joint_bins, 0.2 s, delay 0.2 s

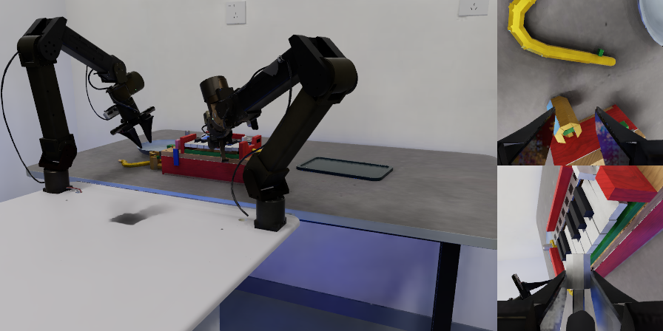R joints 66 51 22 3 27 98, 201 -65 145, 73 53 -43, -31 -30 -90, 20. L joints -3 82 55 -44 13 -79, 300 241 85, 27 -26 -93, 91 -24 33, 35. Camera -817 -631 371, 88 40 -26, 41 -91 -1

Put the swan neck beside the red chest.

129 139 127 148 123 129 26 132 124 123 132 129 103 101
